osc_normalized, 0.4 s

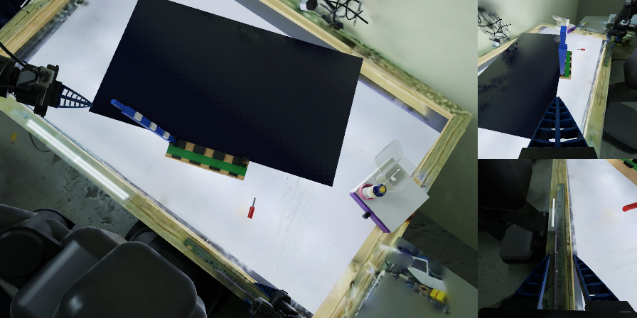R 135 -242 16, -1 67 -74, 100 2 0, 45. L 271 396 186, 41 -75 -53, -88 -48 1, 0. Camera 249 -66 927, 18 9 -98, 60 -80 4

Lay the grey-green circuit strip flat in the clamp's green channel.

[0.004, 0.002, -0.032, 0.000, 0.000, 0.000, 0.09, 0.000, 0.000, 0.000, 0.000, 0.000, 0.000, 1.00]
